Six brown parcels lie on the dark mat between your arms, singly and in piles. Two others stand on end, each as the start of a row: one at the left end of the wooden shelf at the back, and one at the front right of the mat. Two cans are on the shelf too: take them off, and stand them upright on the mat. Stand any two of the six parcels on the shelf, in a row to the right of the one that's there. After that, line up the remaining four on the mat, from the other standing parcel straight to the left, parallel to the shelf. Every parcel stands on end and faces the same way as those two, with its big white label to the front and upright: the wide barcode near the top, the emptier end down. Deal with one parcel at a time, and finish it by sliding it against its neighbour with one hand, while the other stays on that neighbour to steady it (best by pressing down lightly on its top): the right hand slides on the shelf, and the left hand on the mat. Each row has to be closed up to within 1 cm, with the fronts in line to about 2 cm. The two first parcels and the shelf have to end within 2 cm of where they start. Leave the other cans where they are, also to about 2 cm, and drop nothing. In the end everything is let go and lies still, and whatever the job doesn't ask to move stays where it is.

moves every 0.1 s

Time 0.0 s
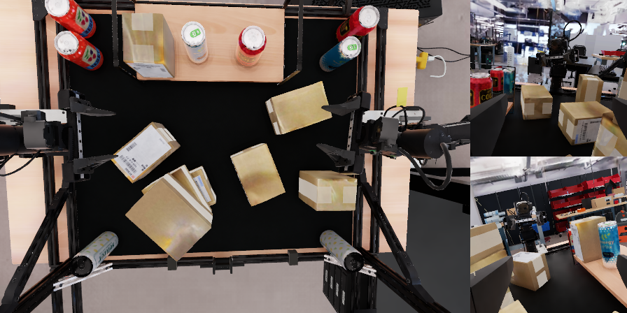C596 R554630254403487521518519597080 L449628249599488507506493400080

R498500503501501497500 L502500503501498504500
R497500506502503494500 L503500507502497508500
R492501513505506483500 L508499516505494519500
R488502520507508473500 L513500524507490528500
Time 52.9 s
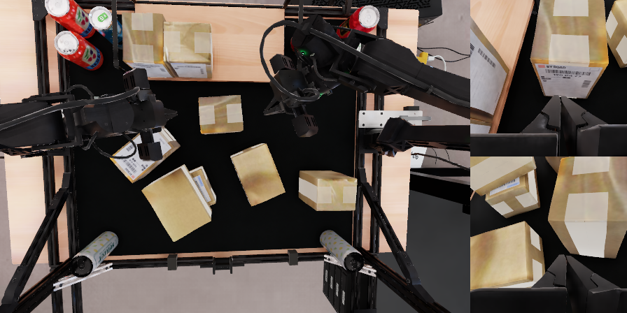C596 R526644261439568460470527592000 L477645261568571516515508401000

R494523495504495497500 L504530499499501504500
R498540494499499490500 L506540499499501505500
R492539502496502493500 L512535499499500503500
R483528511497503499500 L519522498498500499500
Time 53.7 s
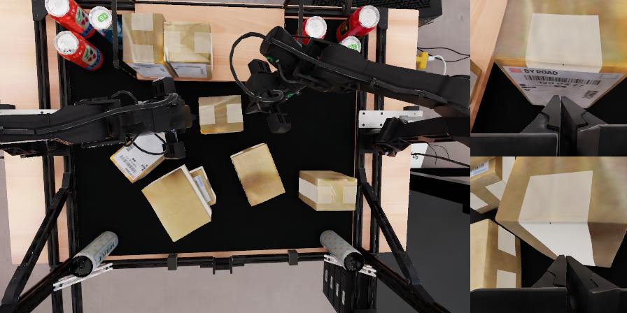C596 R517660263442570459472530591000 L486660260566574514514506401000

R490498499 L510498501
R495498500 L505497500
R497497500 L503496500
R497496499 L503496500
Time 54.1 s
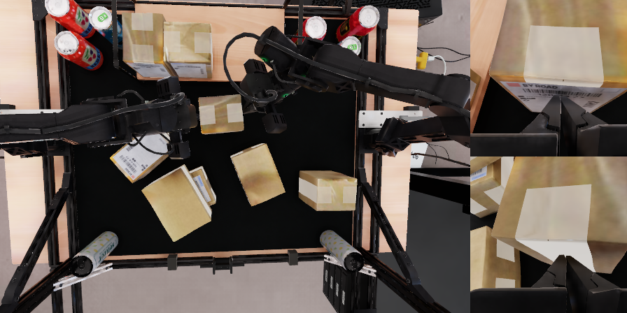C596 R515659263442571460473530591000 L488659260565574514514506401000

R498494499 L502494500
R498491500 L501491500
R501480502500498501500 L504479500500499498500
R504471505 L506470499500497497500
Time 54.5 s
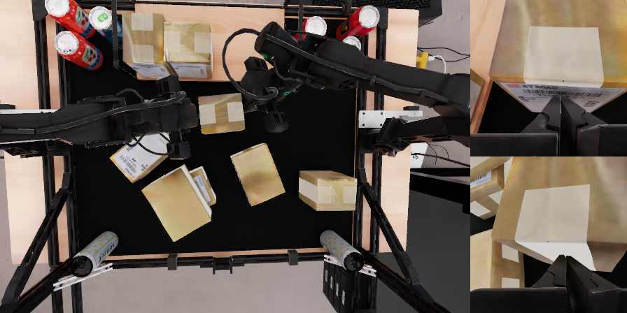C596 R515655264443571459473531591000 L489655260565574514515506401000

R504474506501497501500 L507475500501496497500
R504484506501497501500 L507484500501496497500
R501492504 L505493500
R499497501 L502497500
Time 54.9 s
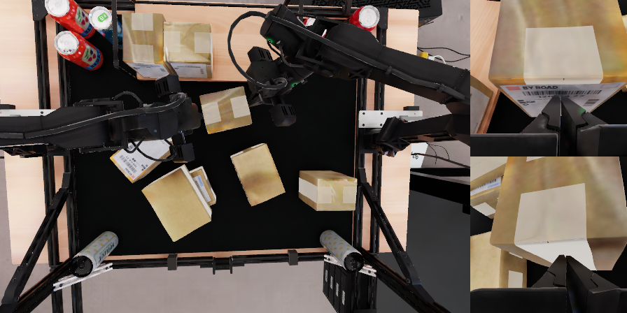C596 R517649266444571458470530591000 L491649260567572518519507402000

R499498499
R499499499
R498499499
R499498498 L501498500
R499498499 L501498500
R499499499
R501495504500499501500 L505496502500498499500
R503491508499497501500 L509491502500496497500
R507484522499495502500 L518484507502490494500
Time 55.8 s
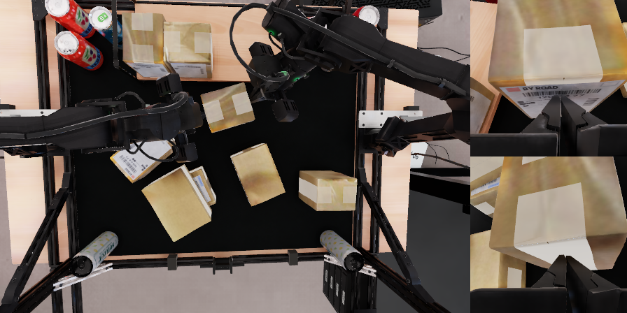C596 R518648268444571457469530590000 L492648261567572519521507402000

R510481533499495503500 L524482512504485492500
R507482543497496505500 L527482522507480490500
R503486547495497506500 L526486529508478489500
R498491550493499507500 L525491534511477490500
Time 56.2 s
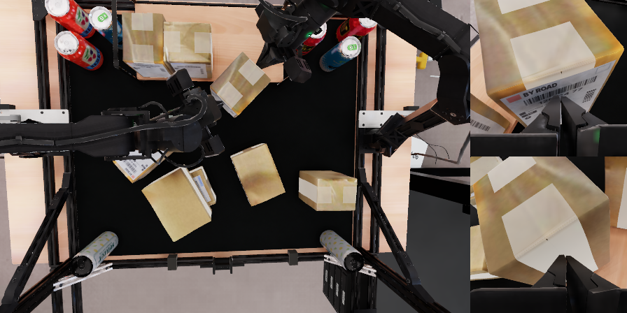C596 R521642286443567452464532588000 L502643267567562541544512411000

R493494549491501507500 L522494538512476491500
R489500545487503505500 L518499541513476494500
R487503542485504504500 L515502542514476495500
R487509532487504503500 L509509534511481497500
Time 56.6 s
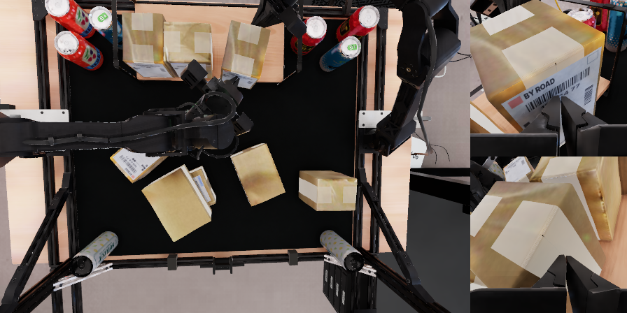C596 R517642306435554446465542584000 L511643281555545570569522431000

R488512521490503502500 L505512527509485498500
R492514509493501501500 L501513517505492500500
R495513502497500500500 L499512510502496500500
R498510498 L498511506
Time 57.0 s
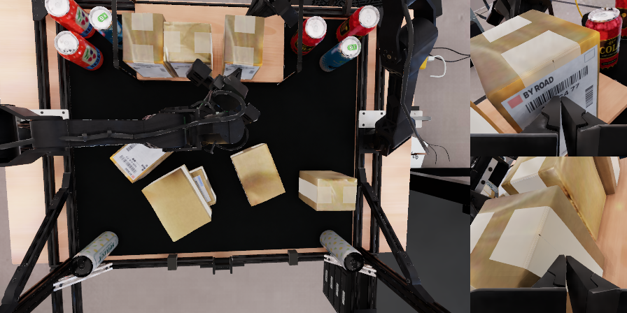C596 R514648313432548444468549581000 L513649288547539579577526442000

R498508496 L497510505
R498505495 L497506505
R498502496 L498502505
R499502496 L498502505
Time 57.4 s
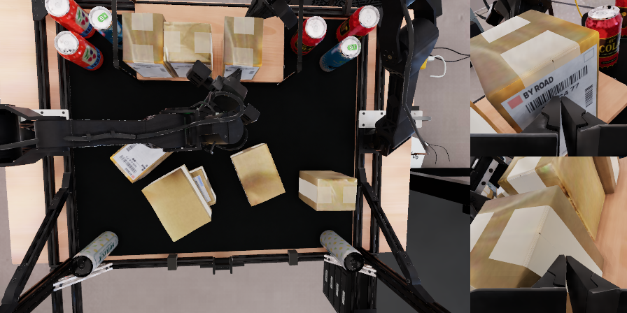C596 R514649313432547444467548581000 L513649288547538579577525442000

R499501496 L497501505
R499502496 L497502505
R499501496 L497503506
R499501496 L497501505
R499502496 L497502505
R499501496 L497503505
R499502497 L497502505
R500502503 L499502498
R501501508 L500503491
R504497512503500499500 L500499487500501502500
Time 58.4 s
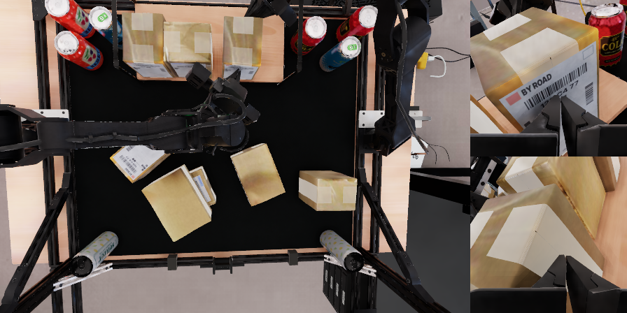C596 R514649314433548443467550580000 L512650287545538581578526444000

R507493514508502498500 L500495484500503503500
R515484518518506492500 L497483483499507507500
R523477520525509488500 L493475482499510511500
R528476510525511485514 L486471494499508513500
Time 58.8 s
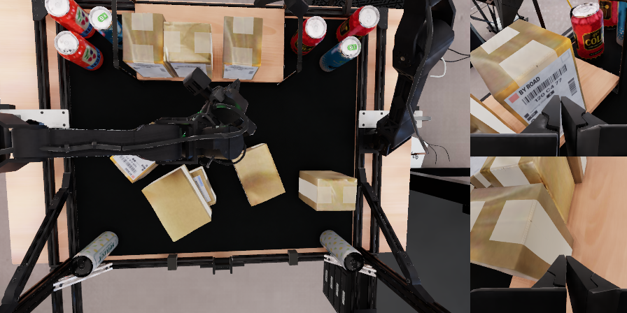C596 R521642321436568464479530593001 L511643280549545575569533436000

R528478498522511485510 L481470507499504513500
R526487486516511485528 L474475519499500512500
R524493478513510486520 L471481524499498513500
R518504472510508490517 L467489528499497514500
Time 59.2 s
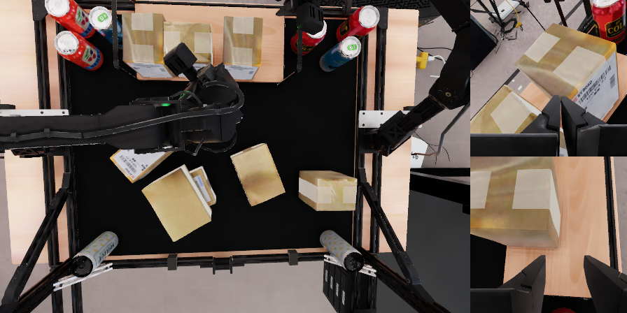C596 R531637315448585489496510599030 L501633287540554574562543435000

R513511469508507492507 L464494529498496515500
R498519469505504498500 L463504526497496516500
R486523471504502502500 L464511523495497517500
R484524477502500504500 L473513515495498513500
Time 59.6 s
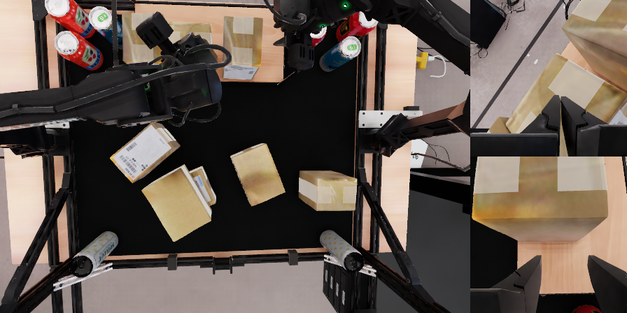C596 R530645303450587498501502600035 L486635297523565572555552435000

R487521483 L481512509496499509500
R494512492 L492513503498500505500
R498504497 L497517501
L498515500
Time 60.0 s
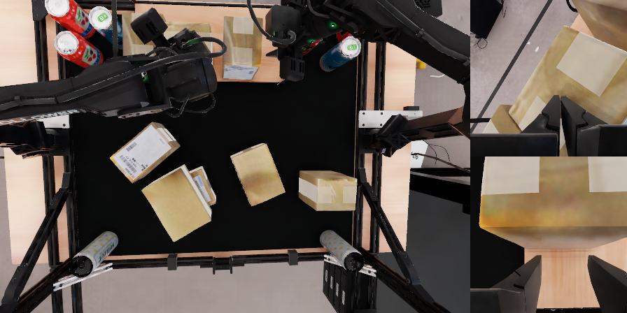C596 R528649300449586499500502600035 L482639299519568571553554434000

L498512499
L499508498
L499506499
L500504499
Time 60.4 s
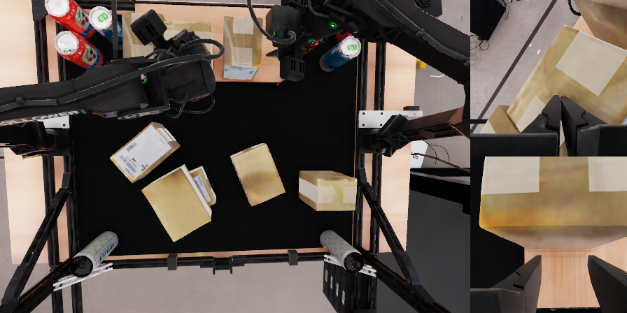C596 R528649300449586499500502600035 L482640299520566572554554435000

L500504498
L499505499
L498505499
L499505499
L499505499
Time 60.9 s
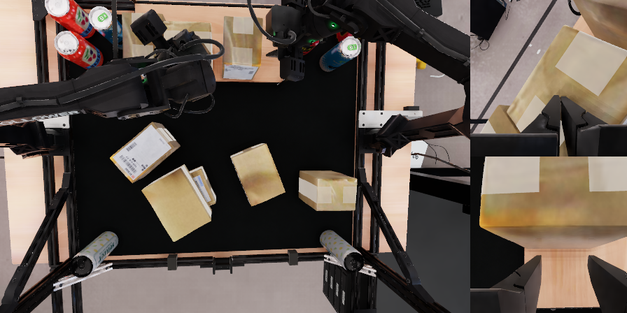C596 R528649300449586499500502600035 L482640299520567572554554435000

L499504499
L499505499
R496500500 L499505499
R492500500 L499504499
R489500501 L499504498
R489500501 L499505499
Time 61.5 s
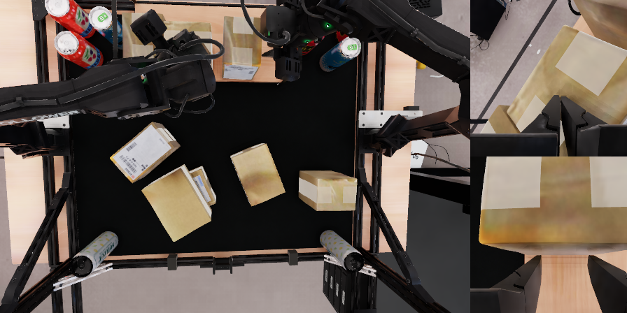C596 R525649300449586499500502600035 L482640299520567572554554435000

R486499501 L499505499
R483499501 L500504499
R484500501 L499505499
R488500501 L499505499
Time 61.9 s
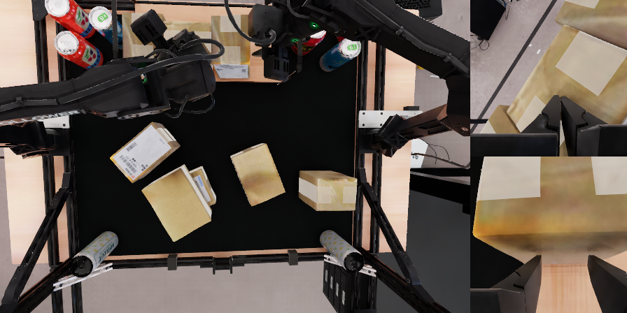C596 R519649300449586499500502600035 L482640299520567572554554435000

R492501501 L499505499
R493499500 L499504499
R496500501 L499504499
R498501500 L500505498
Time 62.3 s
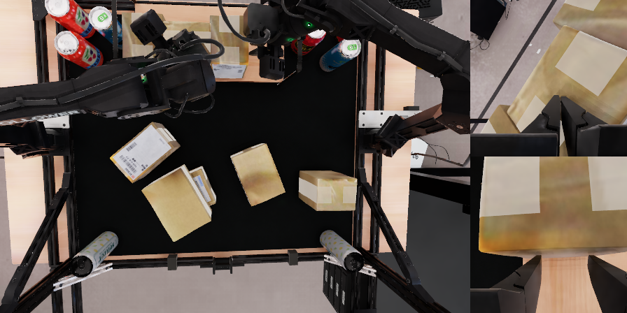C596 R518649301450586499501501600035 L482640299519567572554554435000

L499506499
L500504498
L499504499
L500505498
L499505499
L500505498
R505499500 L500498499
R510500500 L500491499
R512500497498501500500 L503488497499501499500
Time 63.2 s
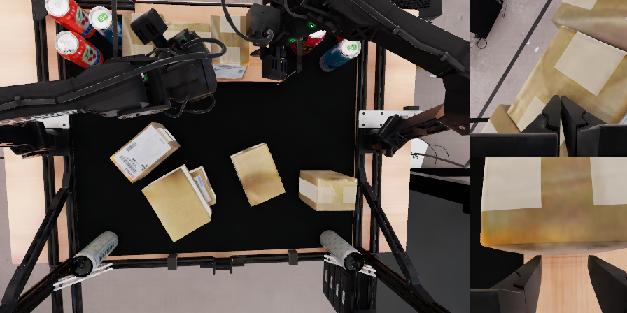C596 R519649300449586498500502600035 L482639298519568570552554434000

R512497493498502500500 L504487494499500498500
R515491479492505500500 L511487481496502494500
R517485468487509500500 L518487468492504490500
R520480456481514501500 L522494453487505488500
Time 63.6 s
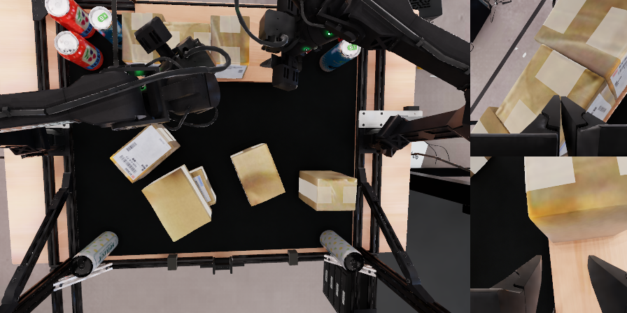C596 R525644291448585492510515598035 L488634289528571565555543429000

R522480449477517500500 L525500443484506488500
R524488447472521498487 L523509439482506491500
R525494448469522496487 L520517437480506494500
R524505450467521492477 L517521437480505497500
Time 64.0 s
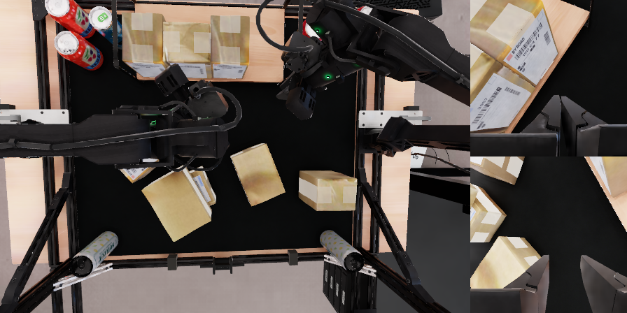C596 R533639273447582478534544583024 L496636268540579546554520418000

R521512450466518490484 L516522437480504498500
R519521450465514488484 L514521436480503499500
R518525450464512487494 L512521436480503499500
R518527453464510486500 L511519437481502500500
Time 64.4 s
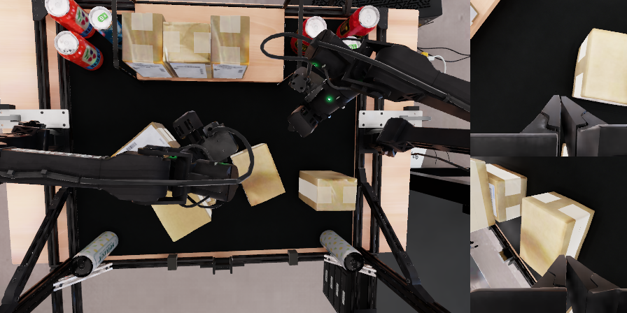C596 R542647250454572448562568539000 L503646240544588519551493414000

R517527456465509485500 L509519439482502501500
R515522465471508485500 L506516450485501501500
R513518472476506487500 L504513460488501501500
R510511483484504491500 L502508474492500501500
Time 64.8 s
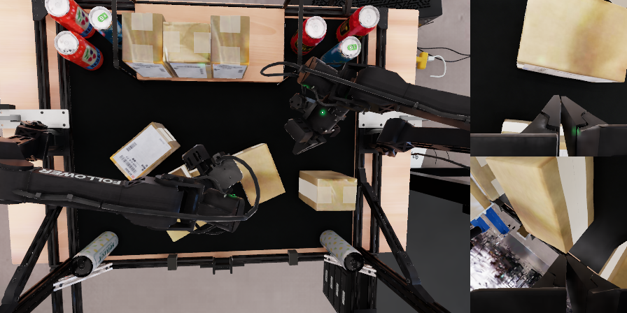C596 R548655237459557428577564506000 L506652221543590501550477417000

R507507489490502494500 L501505483495500501500
R503503495496501497500 L501503492
R502502498 L500501498
hold
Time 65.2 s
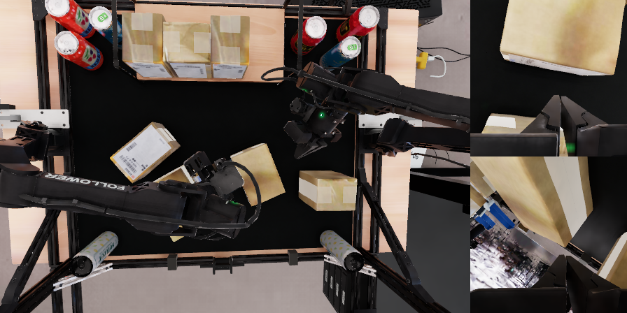C596 R549656235460554426579561502000 L506653218543590499550475417000

hold
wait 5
R498505498502498500500 L503501505500506501500
R497511495504496499500 L506503510500511502500
R498526490505494496500 L498518512491511508500
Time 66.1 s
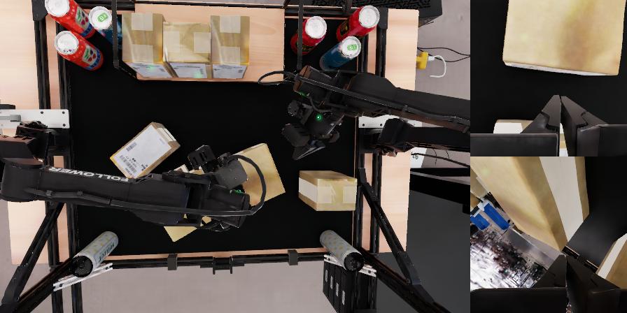C596 R549660234464557426580560507000 L507654220540591493544474414000

R500540487505493493500 L488533511484507515500
R497538490502496495500 L492540504490499512500
R492527496499499498500 L502538498500493503500
R486512503497501504500 L511530493510491493500
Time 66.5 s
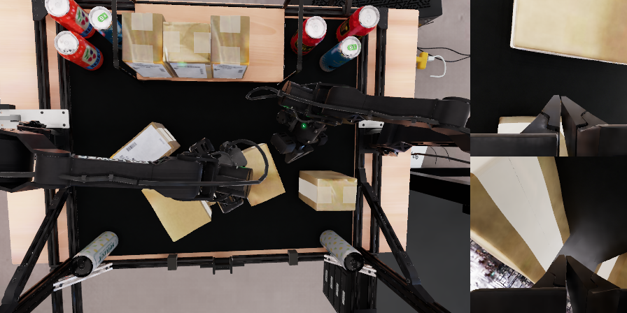C596 R547672231470560426582556512000 L505669221531594486549471418000

R483503506497501507500 L517523491514491488500
R484499504498501506500 L516512494512495490500
R487499501499501503500 L512506499507497495500
R488500497 L513501503
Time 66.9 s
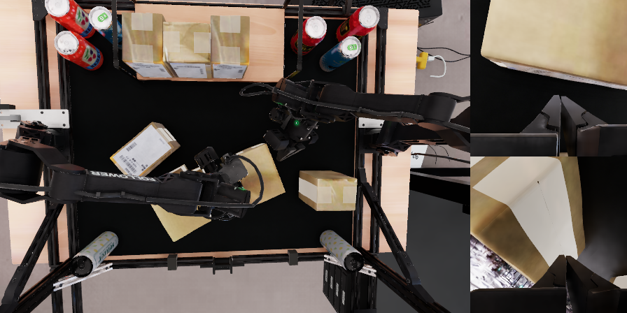C596 R542673232465556425578562510000 L510674220541591500551477417000

R487500496 L514500504
R491499496 L510498504
R495498499 L506497504
R497497500 L504498504
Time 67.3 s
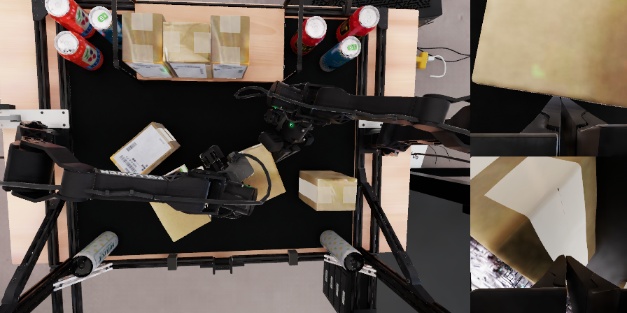C596 R538673231465556425579561509000 L513674221540591501551478417000

R497498500 L504497504
R497497501 L504495504
R497495500 L504493504
R497493500 L503492503
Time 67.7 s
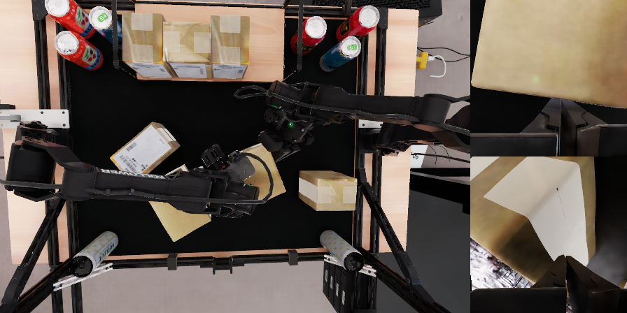C596 R538672231466557425579560509000 L513673221539592500551478417000

R498491500 L503490503
R498481500501499502500 L503480503502501497500
R498472500501498504500 L503472502504502495500
R498475500501498505500 L503475502505502494500
